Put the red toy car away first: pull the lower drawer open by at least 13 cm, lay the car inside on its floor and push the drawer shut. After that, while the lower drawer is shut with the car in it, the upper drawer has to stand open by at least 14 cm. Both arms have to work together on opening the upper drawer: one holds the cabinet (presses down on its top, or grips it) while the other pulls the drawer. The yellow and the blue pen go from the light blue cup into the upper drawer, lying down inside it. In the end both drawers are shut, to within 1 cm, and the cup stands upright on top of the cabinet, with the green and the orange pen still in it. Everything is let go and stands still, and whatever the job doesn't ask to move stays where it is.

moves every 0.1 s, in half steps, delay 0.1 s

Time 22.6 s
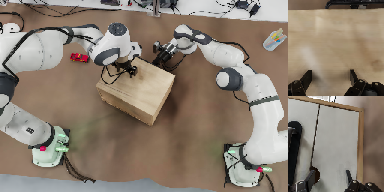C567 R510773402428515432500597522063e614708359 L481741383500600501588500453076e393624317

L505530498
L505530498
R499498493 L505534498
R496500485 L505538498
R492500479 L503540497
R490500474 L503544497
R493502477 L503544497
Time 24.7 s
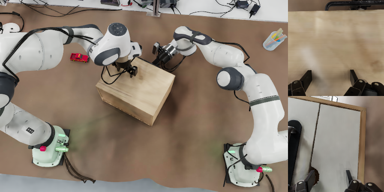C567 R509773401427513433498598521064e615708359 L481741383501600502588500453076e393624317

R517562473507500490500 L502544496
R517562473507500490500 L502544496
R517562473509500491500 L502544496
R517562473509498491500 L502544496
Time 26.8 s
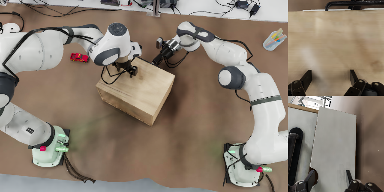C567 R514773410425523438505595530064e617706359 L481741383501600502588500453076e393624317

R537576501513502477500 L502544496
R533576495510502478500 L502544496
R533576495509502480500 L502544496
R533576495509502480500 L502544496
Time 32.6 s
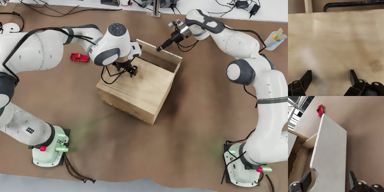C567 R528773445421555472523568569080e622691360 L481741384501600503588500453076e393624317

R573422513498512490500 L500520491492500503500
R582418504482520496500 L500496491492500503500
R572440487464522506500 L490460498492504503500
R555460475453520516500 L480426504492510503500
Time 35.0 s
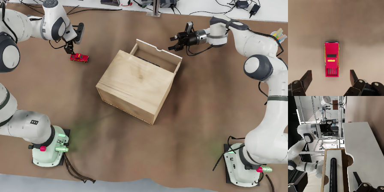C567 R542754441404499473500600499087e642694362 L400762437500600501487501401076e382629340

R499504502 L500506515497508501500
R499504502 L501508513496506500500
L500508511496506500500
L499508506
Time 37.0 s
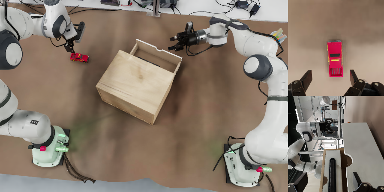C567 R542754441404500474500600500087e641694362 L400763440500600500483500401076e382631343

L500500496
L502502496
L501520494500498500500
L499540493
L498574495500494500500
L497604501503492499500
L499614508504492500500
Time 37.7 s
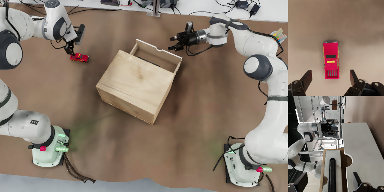C567 R542754441404500474500600500087e641694362 L400767437500600498483498401076e382631344

L499612513504492500500
L502600516504494502500
L503592519504494502500
L502564521504494502500
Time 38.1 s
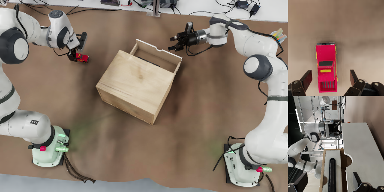C567 R542754441404500474500600500087e641694362 L400781436500600498484498401076e383636351

L503542523505494502500
L501524527505496502500
L502514529506496501500
L503512528505496502500
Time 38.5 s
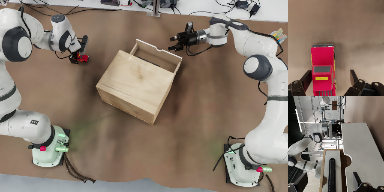C567 R542755442404500474500600500087e641694362 L400786435501600497485498401076e383638355

L501512527505496502500
L501514522
L500512515
L501508507
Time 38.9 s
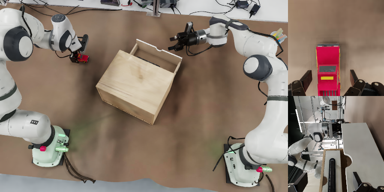C567 R542755442404500474500600500087e641694362 L400787438500600499487500401076e384639356

L501504503
hold
L501496498
L499496497
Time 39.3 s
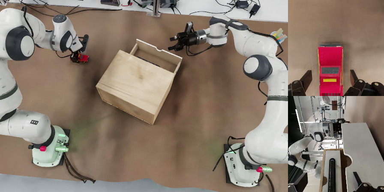C567 R542755442404500474500600500087e641694362 L400788439500600500487500401076e384640357

L499496497
L499496497
L499496497
L499496497
L499496497
L499496497
L500496496
L500496496
L500496496
L500498496
L500498496
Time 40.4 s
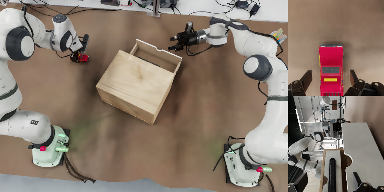C567 R542754441404500473500600500087e641694362 L400788439500600500487500401076e384640357

L500500496
L499500493
L499500493498500499460
L500498496498500499460
L499498497500500500460
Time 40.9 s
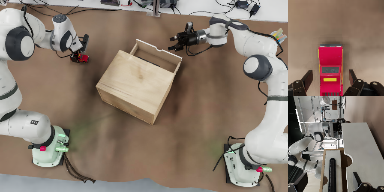C567 R542754441404500473500600500087e641694362 L400788439500600500487500401068e384640357

L501498498500500500460
L501498498500500500460
L501500498500500500460
L500482500500500500460
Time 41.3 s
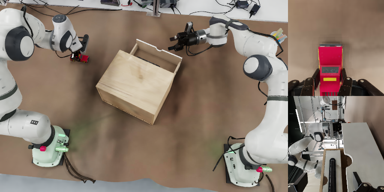C567 R542754441404500473500600500087e641694362 L400788438500600500487500401044e384640356

L500462500500500500460
L514432504500494500490
L528408506500486500490
L567404513500468500490
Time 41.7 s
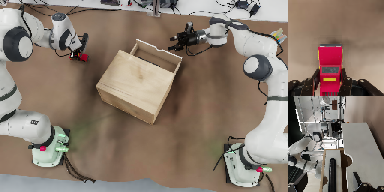C567 R542754441404500473500600500087e641694362 L400784439499600500488500401044e384638354

L599410519499452497490
L633422527499438497490
L651436535499428497490
L660444540499422497490
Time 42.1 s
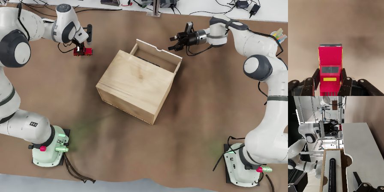C567 R542754442404500474500600500087e641694362 L413770440499600501510501401044e387634347

L662448545499418497490
L659450550499418497490
L660456555497416497490
L659462552497420497490
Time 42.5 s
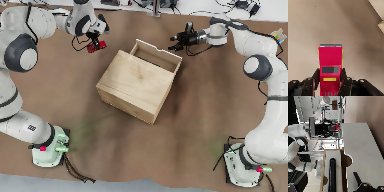C567 R542754442404500474500600500087e641694362 L436760442499600501548502412044e394635346

L660468549497424497490
L655478535496434498490
L651486525496444498490
L644496508496456498490
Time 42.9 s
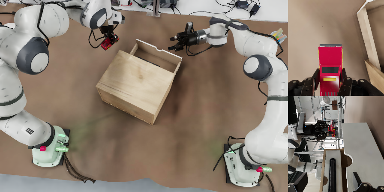C567 R542754442404500474500600500087e641694362 L458753445499600501575502434044e402639348

L640504497497464497490
L634510486497472497490
L632512476497476497490
L621522476497480497490
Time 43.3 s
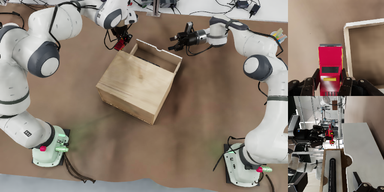C567 R542754442404500474500600500087e641694362 L476752441499600501585502448044e410643349

L611530478497484497490
L584554490497488497490
L560572499497492497490
L554586502497494497490
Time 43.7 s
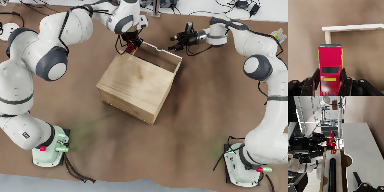C567 R542754442404500474500600500087e641694362 L489754436498600501588502453044e415646349

L560590503498494495490
L576588497501496494490
L589584492501496494490
L587578493501498494490
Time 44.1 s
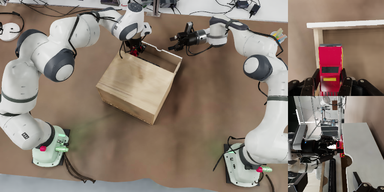C567 R542754442404500474500600500087e641694362 L494766432497600499589503454044e420652351

L575574499501498494490
L558570509501498492490
L543568517501496492490
L533550519501496492490
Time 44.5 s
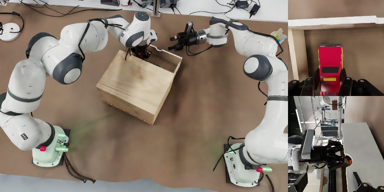C567 R542754441404500473500600500087e641694362 L501775429497600499589503454044e425658353

L528534520501496494490
L527520519501496494490
L527512519501498494490
L526510516501498494490
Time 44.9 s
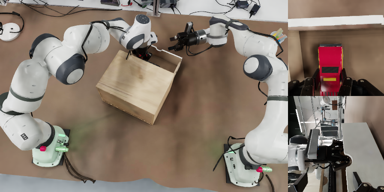C567 R542754441404500473500600500087e641694362 L502779429497600499589502454044e426660354

L524512515501498494490
L521514512501498494490
L516514507
L509508504
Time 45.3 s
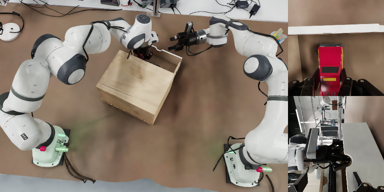C567 R542754441404500473500600500087e641694362 L504780431498600501589502455044e427662354

L504502502
hold
L499496497
L499498497
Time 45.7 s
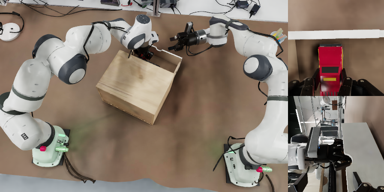C567 R542754441404500473500600500087e641694362 L505781432500600500590500456044e427663355

L498498495
L497498497
L497498497
L496498498
L496498498
L496498498
L496498498
L496498498
L496498498
L496498498
L496498498
L496498498
L496496498499500502526
L496496498499500502526
L496474498499500502526
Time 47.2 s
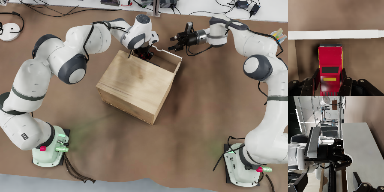C567 R542754441404500473500600500087e641694362 L505781432500600500590500456047e427663355

L496452500499500502519
L493416501499500502511
L488386501
L483360499
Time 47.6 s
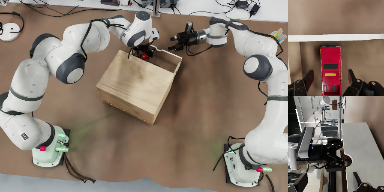C567 R542754441404500473500600500087e641694362 L506773433501600501590499456070e425660354

L479346497
L475338491
L472332485
R492500488 L468346468
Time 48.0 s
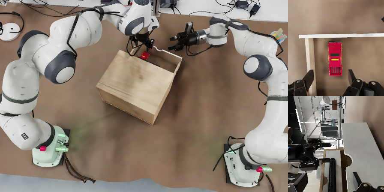C567 R542754441404500473500600500087e641694362 L504750432501600502590500456070e420650349

R487500475 L463362455
R475500449 L453400424
R466500430 L443434397
R457500406 L431474361
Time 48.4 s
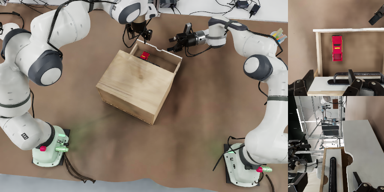C567 R540755438404498472499600498087e641693362 L499728427501600502589500455070e413640342

R453496391501504498500 L420498338
R449494376 L415512325
R450494368 L413518320
R451496366 L418524333503494499500
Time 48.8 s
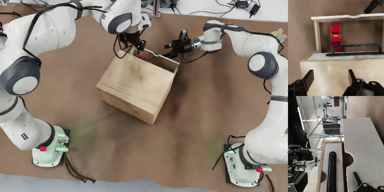C567 R532755426404497472497600498087e642686361 L490726406499600499588500453070e403630329

R454496365500504496500 L424526349503494499500
R462496380500504496500 L444534396503494497500
R469496394501504494500 L465542438503494497500
R482496419502506495500 L486550474503494497500
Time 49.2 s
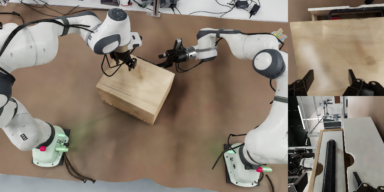C567 R523755409404495471496600496087e641677358 L479730385499600499588500453070e391623316

R491496439502506495500 L499556493503492497500
R495496452502506495500 L508546501503492499500
R497498459502506495500 L512532503503494499500
R494498460504506495500 L516522507
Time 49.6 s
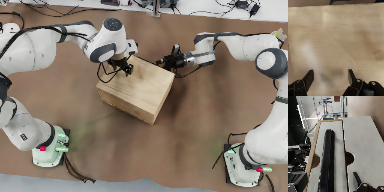C567 R520754400404495471497600495087e641673357 L476737382499600499588500453070e389623314

R491498461504506495500 L518518508
R494498469504506495500 L518518508
R499498478504504495500 L518518508
R501498478502502495500 L518520508
